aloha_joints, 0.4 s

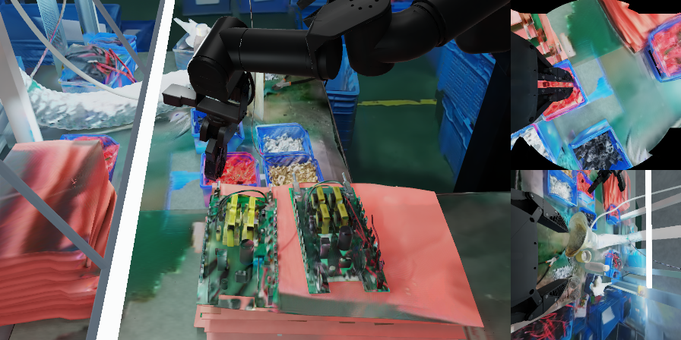R joints 25 -21 -17 -159 -57 72 -29, 372 -222 225, 80 12 -58, 15 -99 0, 108. L joints -73 30 -77 -54 90 73 17, 543 247 57, 13 -3 -99, -31 -95 -1, 14. Camera 389 1112 800, 6 -76 -64, -100 -7 0
[-1.275, 0.522, -1.343, -0.950, 1.572, 1.272, 0.305, 0.13, 0.442, -0.372, -0.297, -2.783, -0.993, 1.260, -0.512, 1.00]

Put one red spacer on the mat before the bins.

[-1.282, 0.552, -1.304, -1.001, 1.646, 1.318, 0.393, 0.00, 0.442, -0.372, -0.297, -2.783, -0.993, 1.260, -0.512, 1.00]
